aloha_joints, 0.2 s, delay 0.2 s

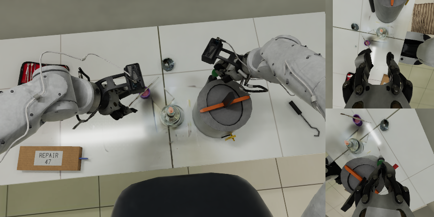R joints 55 -78 -90 -92 31 -34 1, 505 -209 197, 28 41 -87, 83 -56 0, 0. L joints -50 -47 44 -109 -13 -27 -31, 403 78 279, 12 -54 -83, -98 -20 -1, 39. Camera 188 6 993, 26 -3 -97, -10 -100 0
[-0.871, -0.827, 0.775, -1.907, -0.220, -0.470, -0.539, 0.32, 0.963, -1.353, -1.575, -1.609, 0.541, -0.592, 0.022, 0.00]

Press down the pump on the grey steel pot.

[-0.871, -0.830, 0.781, -1.909, -0.219, -0.470, -0.547, 0.33, 0.925, -1.349, -1.573, -1.601, 0.526, -0.572, -0.001, 0.00]
